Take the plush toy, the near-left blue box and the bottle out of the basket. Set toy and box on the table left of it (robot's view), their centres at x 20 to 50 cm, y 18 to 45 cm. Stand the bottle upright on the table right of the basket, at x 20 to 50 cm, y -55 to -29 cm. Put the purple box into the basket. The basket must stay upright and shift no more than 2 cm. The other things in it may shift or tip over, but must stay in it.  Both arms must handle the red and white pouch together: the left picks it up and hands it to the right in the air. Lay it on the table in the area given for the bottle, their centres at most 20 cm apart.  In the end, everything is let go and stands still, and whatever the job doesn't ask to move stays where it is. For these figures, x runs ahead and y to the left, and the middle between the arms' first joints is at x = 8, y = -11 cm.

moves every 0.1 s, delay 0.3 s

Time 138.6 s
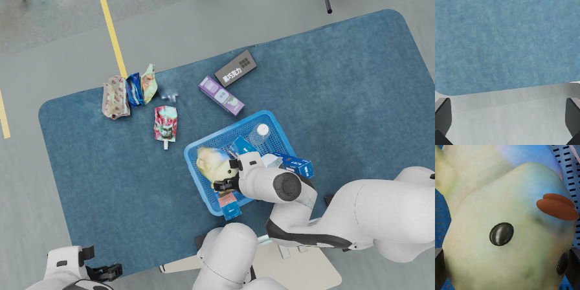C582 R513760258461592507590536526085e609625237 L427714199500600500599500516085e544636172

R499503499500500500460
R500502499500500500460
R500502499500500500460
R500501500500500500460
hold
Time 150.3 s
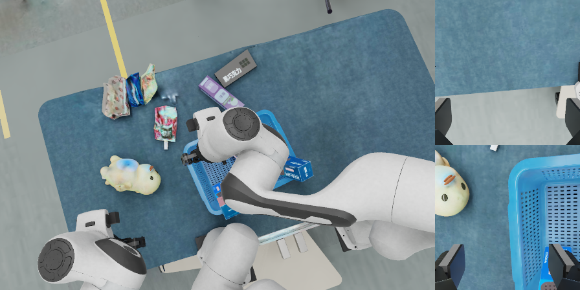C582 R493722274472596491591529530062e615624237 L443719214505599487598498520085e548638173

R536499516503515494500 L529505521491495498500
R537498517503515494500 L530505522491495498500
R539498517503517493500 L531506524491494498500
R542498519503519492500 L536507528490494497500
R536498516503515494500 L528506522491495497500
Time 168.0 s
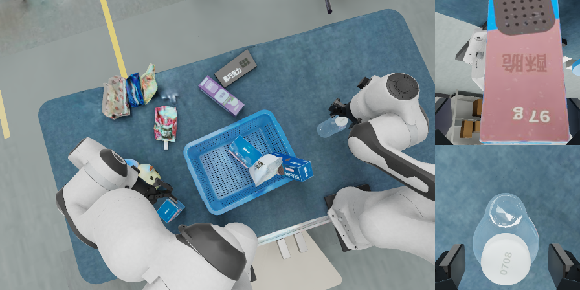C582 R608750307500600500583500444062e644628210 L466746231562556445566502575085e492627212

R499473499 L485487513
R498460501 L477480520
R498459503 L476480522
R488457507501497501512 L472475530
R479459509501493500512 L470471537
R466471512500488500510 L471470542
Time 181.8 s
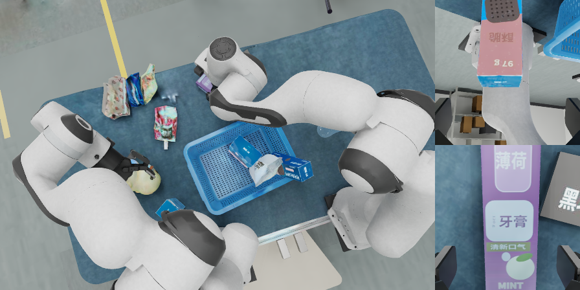C582 R509769338501600500564500577074e586646273 L452727250562556445566501575085e484630217

R505512499
R504510500
R504507500
R503505500
R503504500
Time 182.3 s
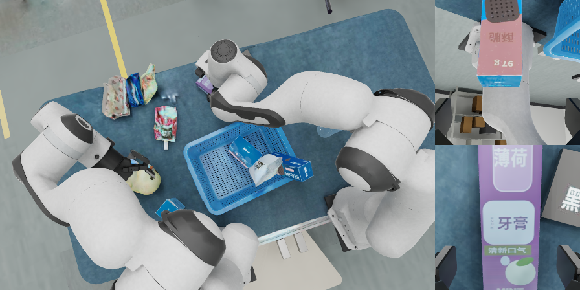C582 R509773338501600500564500577074e585647274 L452727250562556445566501575085e484630217

R503503500
R503503500
R503503500
R503503500
R501501499
hold
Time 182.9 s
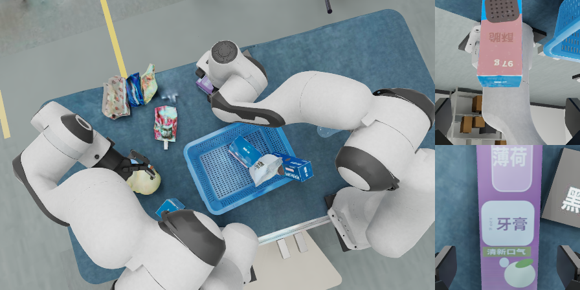C582 R509774338500600500564500577074e585647274 L452727250562556445566501575085e484630217

hold
hold
hold
hold
hold
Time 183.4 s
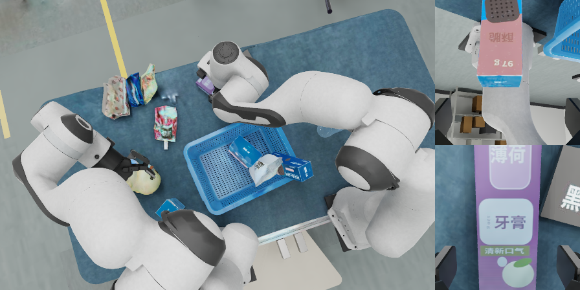C582 R510774338500600500563500577074e585647274 L452727250562556445566501575085e484630217

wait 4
R500502501
R500504501
R500513501
R500520501
R500522501
R500524501
R500523501
R499520501
R499517501
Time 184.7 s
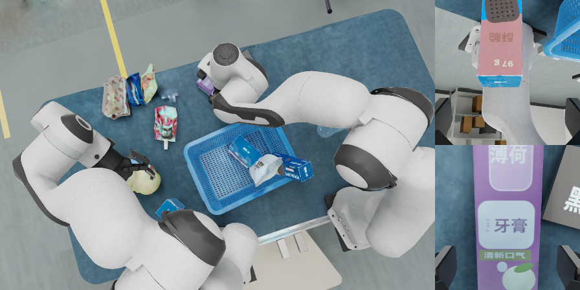C582 R510777338500600500563500577074e585648275 L452727250562556445566501575085e484630217

R499515502
R498514502
R498514502
R498513502
R498510502
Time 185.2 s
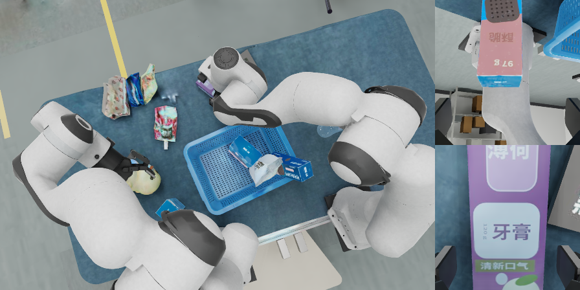C582 R510783338500600500563500578074e583651277 L452727250562556445566501575085e484630217

R498508503
R498506503
R498505503
R498505503
R498505503
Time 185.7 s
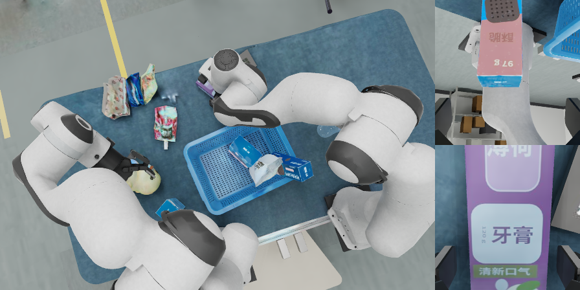C582 R511785338500600500563500578074e582652277 L452727250562556445566501575085e484630217

R497504503500500500460
R497503503500500500460
R498501502500500500460
R499500501500500500460
R500501500499500500460
R500501499499500500460
R500501499499500500460
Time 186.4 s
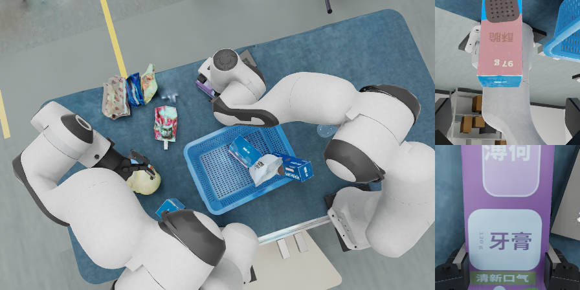C582 R510786339500600500563500578047e582653278 L452727250562556445566501575085e484630217

R500501499499500500460
R500493499
R500485499
R500470499
R501455499
R502443498
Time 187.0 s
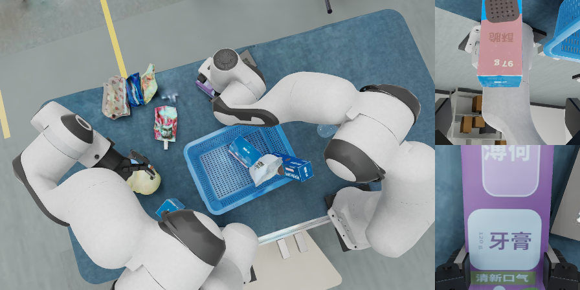C582 R510786339500600500563501577047e582653278 L452727250562556445566501575085e484630217

R504434496
R505431494
R506432492
R507446491
R503449488
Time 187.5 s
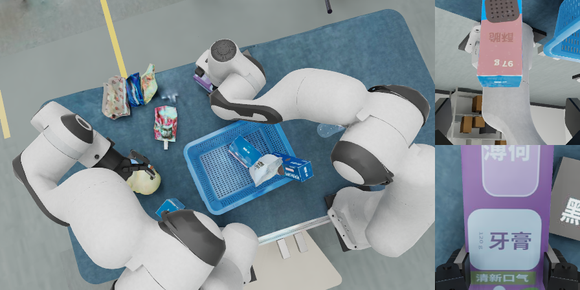C582 R508775341500600499564501577047e585649276 L452727250562556445566501575085e484630217

R500450485499501500490
R497453484
R488458476499504499490
R479464469498506499490
R476472467498507499490
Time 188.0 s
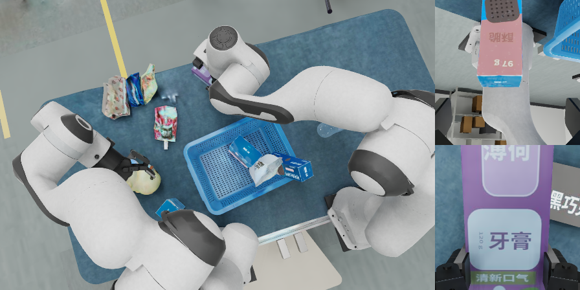C582 R508757340500600500563500578047e590643271 L452727250562556445566501575085e484630217

R471480463499507499490
R469486462499508499490
R466490461498508499490
R473492468498506498490
R474494467498507498490 L500502504501501501500
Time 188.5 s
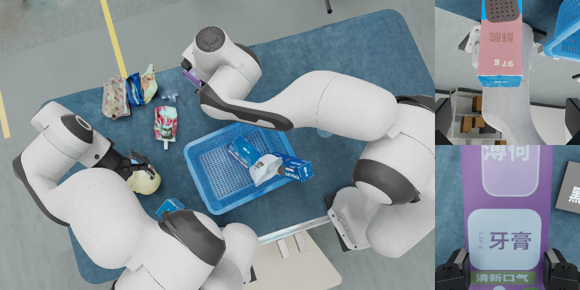C582 R499749332500600499568501574047e589641268 L452727250562556445566501575085e484630217

R475495464498508498490 L500504509502503501500
R476495462498509498490 L500505512503504501500
R482494455498509498490 L500511523506507503500
R488494450498509499490 L499517534509510504500
R494493452498509499490 L499519537509511504500
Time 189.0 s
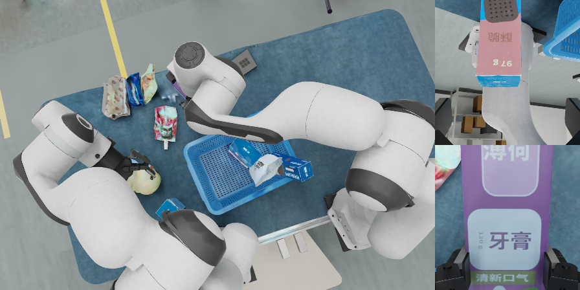C582 R489748321502600497574501568047e585643266 L452727251561556444566501575085e484630217

R505493450498509499490 L500521541510513504500
R516493448498509499490 L499522543510514504500
R524491444498509499490 L498523544510515504500
R524488455498507500490 L497518532507511503500
R527487454498507500490 L496518532507511503500
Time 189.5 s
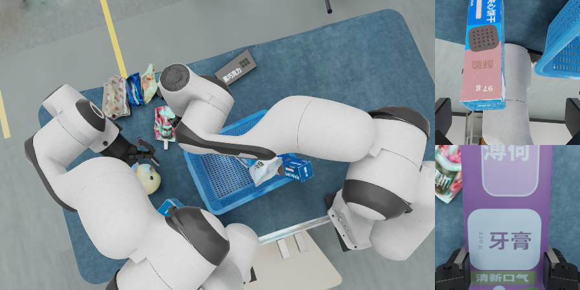C582 R483749307503600495580500560047e583643262 L453731261553564444574498567085e485630219

R529487453498508501490 L495519533508511504500
R531489448498509501490 L495521538509513504500
R528490453499508501490 L497518532507511504500
R530490451499508501490 L498518535507512504500
R531490450499508501490 L498520537508513504500
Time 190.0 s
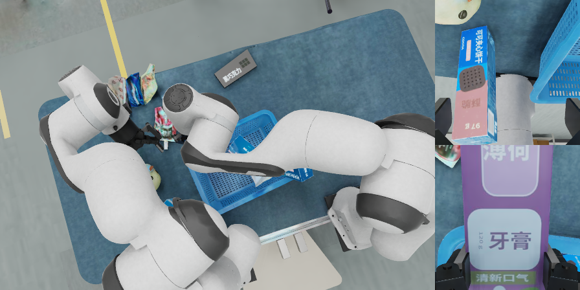C582 R488749293506600493584499554047e586638257 L453737274542572445582494556085e484632223

R533491447498509501490 L497522541509514505500
R530491456498507502490 L497518533507511504500
R530495457499506502490 L498519536508512504500
R530498458499505502490 L497521540509513504500
R529501458499505502490 L497522543510514504500
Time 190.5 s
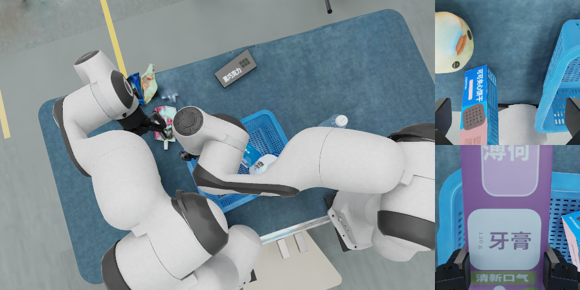C582 R494749278506599491588499548047e592633251 L454742286531580448590494544085e483633227

R528509461499504502490 L499523547510515505500
R527515467500504502490 L500524549511515505500
R525519473500503502490 L500524547510515505500
R524526482500503501490 L500525548510515505500
R522532488499503501490 L499526548510515505500
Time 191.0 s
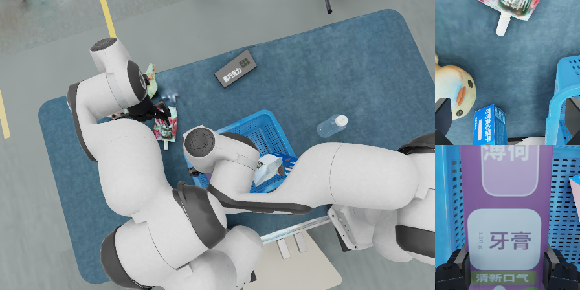C582 R500753267506599491589499545047e596630247 L454748299519587454596494529085e482636231

R518534492499503501490 L499525546510514504500
R515541494500503502490 L499532540509512504500
R513544495501503502490 L499537533507510503500
R512541497501503502490 L499539527505508503500
R511534497503502501490 L499539519503506502500e495517522
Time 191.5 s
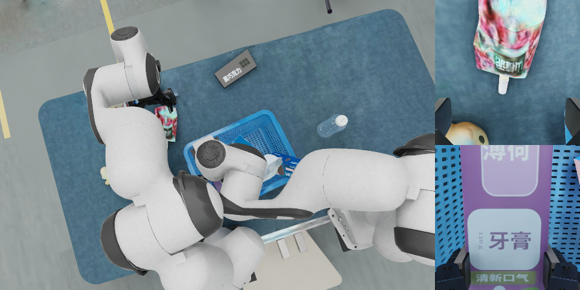C582 R505764262505599491590499545047e595631247 L454756315507593464599498512085e480639236

R509525499504502501490 L498536513502504501500e496516520
R508517498504501501490 L497531509
R507511498504501501490 L496525506
R508507498504501501490 L496520506
R508505498504502501490 L496517506
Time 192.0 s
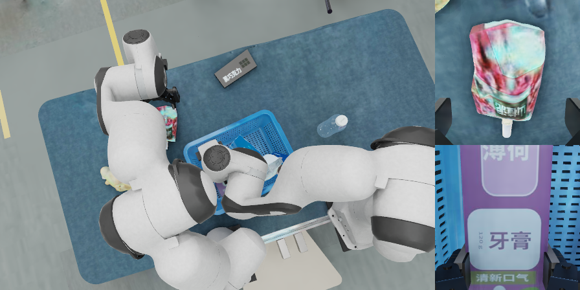C582 R507779262503600491590501543047e588635251 L455767321503595469600498504085e478644242

R508505499503501501490 L497515506
R508505499503501501490 L497515506
R508505499503501501490 L497516506
R508505500503501501490 L497515506
R508503500503501501490 L497513506
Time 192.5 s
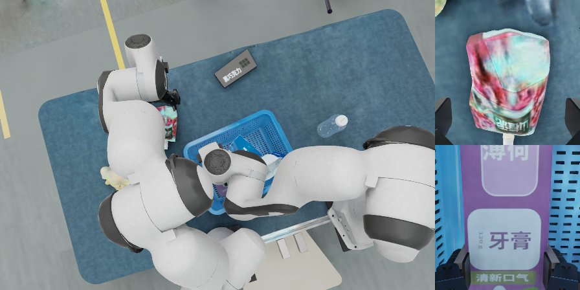C582 R507782261503600493590501543047e585637251 L455773322503595469600498504085e476646244

R509502500503501501490 L497510506
R509502500 L497507506
R508501500 L497506506
R508501500 L498506505
R508501500 L499506505
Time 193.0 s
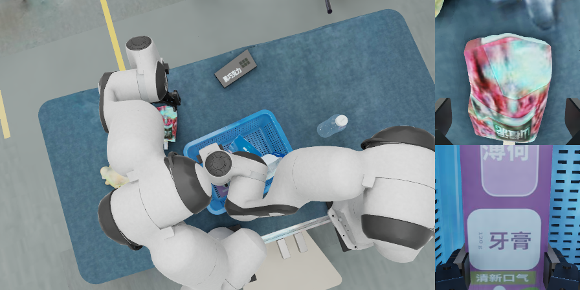C582 R507783261502600494590501543047e585637251 L455775322503595469600498503085e475647245

R508500500502501500515 L500505503
R508499500501501499515 L500503502
R508498500500501499515
R507497500500501499509
R503495500 L499498499
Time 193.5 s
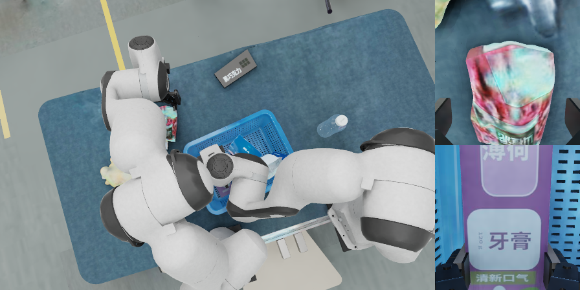C582 R507784261501600495590501543050e584637250 L454777323501595469600499502085e476648246

R500494499 L499498499
R500494499
R499495499 L500499498
R500497499 L500499498
L500499498
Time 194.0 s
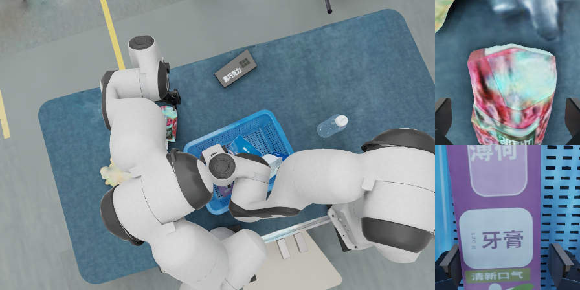C582 R509785261502600496591500542062e585637250 L454777323501595469600500502085e476649247

L500499498
R500501498 L500499498
R500501498 L500499498
R500501498 L500499498
L500499498
L501499498
L501499499
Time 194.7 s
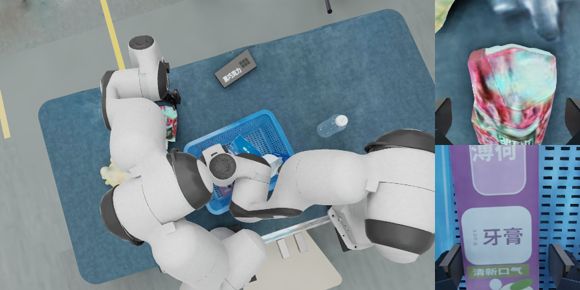C582 R509783261502600496591500543062e586636249 L454777323501595469600500503085e476649247

L501499499
R498501501 L501499499
R498494501 L501499499
R497487502498500500500 L501499499
R496472503497500499500 L501499499
R494458506496500499500 L501499499
R493456507497499500500 L501499499
R489452508498498501500
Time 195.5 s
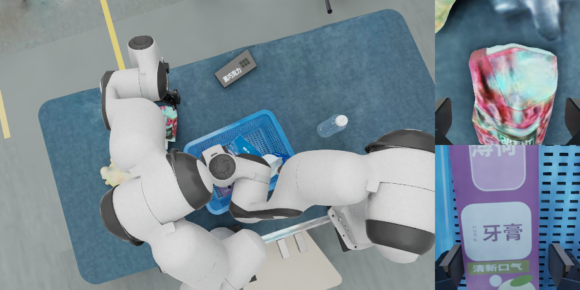C582 R510783261503600495591500542062e587636249 L454777323501595469600500503085e476649247

R488452507
R486454505498498500500
R481456512498500501500
R477459519499502501500
R478468521499503501500
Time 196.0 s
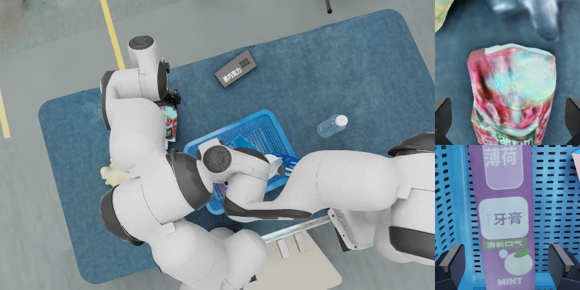C582 R507767262504600493592499540062e594631247 L454777323501595469600500503085e476648247

R477479529500506501500
R475488536500510501500
R474494541501512501500
R473498546501514500500
R473502550502515500500
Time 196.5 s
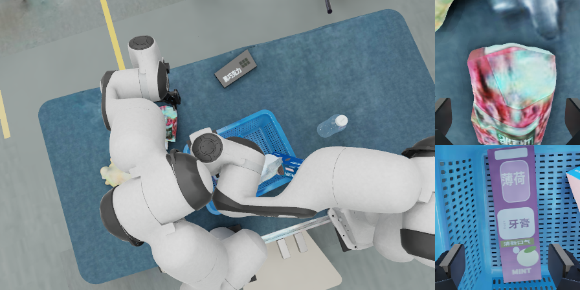C582 R501753268503600493593500536062e597630246 L454777323501595469600500503085e476648247

R473504551502515500500
R476504553503516499500
R480503555504516499500
R483501553505515498500
R490499554505516499500
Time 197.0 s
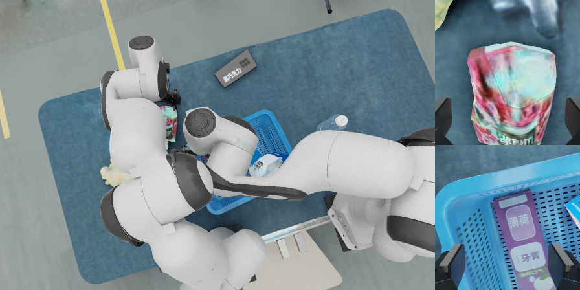C582 R494749282499600494598502518062e594632250 L454777323501595469600500503085e476648246

R497497554504517498500
R501497549504516499500
R510495547503516498500 L501502499
R517493545503516498500 L502503498
R521493542503516498500 L503505497
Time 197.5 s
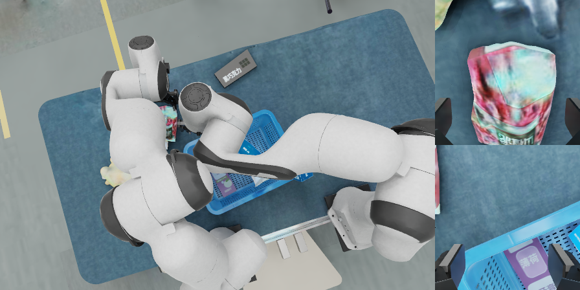C582 R492747299499600497600501496062e591635255 L454777323501595469600500503085e476648246

R526490541502516499500 L503511496
R529487539502516499500 L503516495
R530485536502515499500 L503519495
R524488526501512499500 L501518498
R521490521501510500500 L500519499
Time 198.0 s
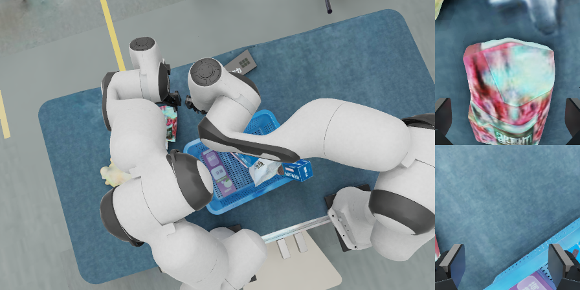C582 R498745313499600498597500475062e592635257 L455778322501595468600499502085e476648246

R518492516501509500500 L498519500
R516494514501508500500 L497520501
R516495512501507500500 L497520502
R515496511500506500500 L498520503
R514497509500505500500 L498519504
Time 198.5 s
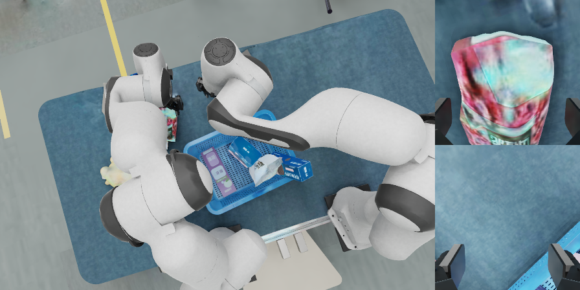C582 R506740323500600499592500461062e596633258 L456781319501595468600500502085e476648246

R513497508500504500500 L498518504
R512497508500504500500 L498517504
R511497507500504500500 L497517504
R510498506500503500500 L497515505
R508498504 L497514505
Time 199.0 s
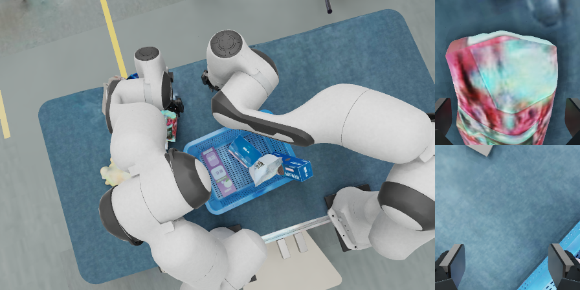C582 R509739326500600499589500455062e597633258 L456785318501595468600500502085e475649247

R506499503 L497512506
R505499502 L498511506
R504500501 L498511506
R504500501 L498511506
R504500501 L498510505
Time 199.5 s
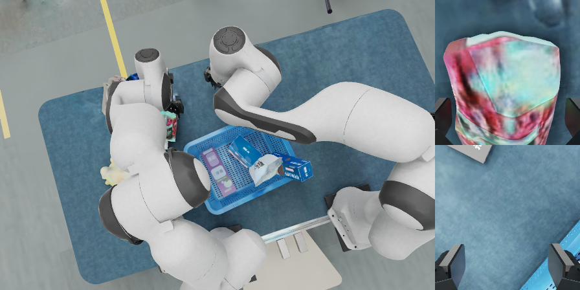C582 R511738328500600499588499453062e598632258 L456786317501595468600500502085e475650247

R504500501 L498508504500499500460
R503499501 L499505504500499500460
L499501504500500500460
L499499505500500501460
L501500502500500500460
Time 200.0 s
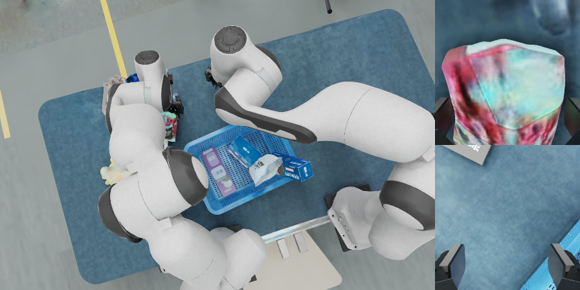C582 R512738328501600499588499452062e598632258 L456789318501595469600499503076e474651248

L501500501500500500460
R498501500 L501499501500500500460
R498501500
R498501500
hold
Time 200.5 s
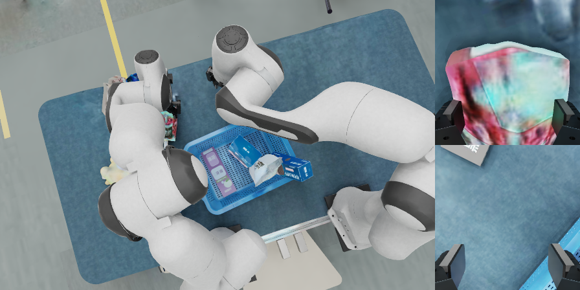C582 R512738328500600499588499452062e599632258 L455789318501595469600500503062e474652249

hold
hold
hold
L499499499
hold
hold
